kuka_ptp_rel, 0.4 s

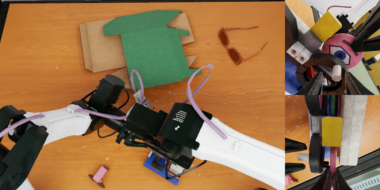R joints 62 91 81 -80 5 93, 140 -69 156, 8 -4 -100, -51 -86 0, 6. L joints -35 104 46 7 81 2, 172 -23 116, -49 -86 -12, -62 25 74, 28. Camera -7 -6 850, 40 2 -92, 0 -100 -2

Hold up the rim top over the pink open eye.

R: PTP_REL {A1 0.06, A2 0.27, A3 0.26, A4 -0.01, A5 0.00, A6 0.06}
R: GRIP(0.0)
L: PTP_REL {A1 0.09, A2 0.16, A3 0.50, A4 -1.57, A5 0.26, A6 1.48}
